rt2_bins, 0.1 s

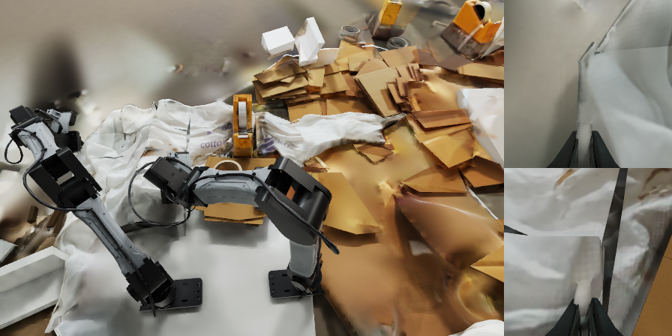R 271 148 104, 57 30 -76, 18 -95 -24, 9. L 506 508 54, 56 -9 -82, -5 -100 8, 9. Camera -185 -38 838, 56 -4 -82, -9 -100 -1

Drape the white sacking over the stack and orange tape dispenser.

0 128 128 128 128 128 128 255 128 128 128 128 128 128 255
